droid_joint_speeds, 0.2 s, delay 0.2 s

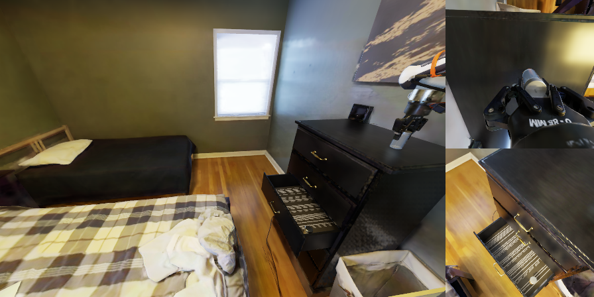R joints -22 10 -14 -98 4 109 -39, 512 -352 54, 0 0 -100, -2 100 0, 54. Camera -54 572 333, 88 -10 -46, -11 -99 0

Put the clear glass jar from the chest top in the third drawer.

[0.00, -0.01, 0.00, 0.01, 0.01, -0.01, -0.01, 0.95]
